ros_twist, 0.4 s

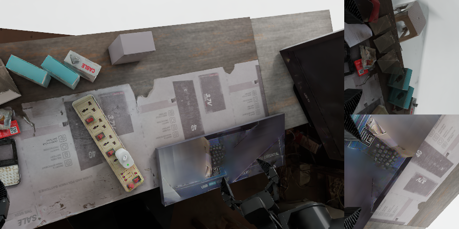R 93 -275 78, 61 -20 -77, 37 -79 49, 105. L 267 348 152, 79 -19 -58, -25 -97 -2, 105. Camera 332 126 732, -6 -33 -94, -20 -92 33

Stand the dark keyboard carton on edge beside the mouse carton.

right_twist: {linear: {x: -0.059, y: 0.006, z: 0.008}, angular: {x: -0.26, y: -0.37, z: 0.36}}
right_gripper: {position: 0.105}
left_twist: {linear: {x: 0.000, y: 0.000, z: 0.000}, angular: {x: 0.00, y: 0.00, z: 0.00}}
left_gripper: {position: 0.105}
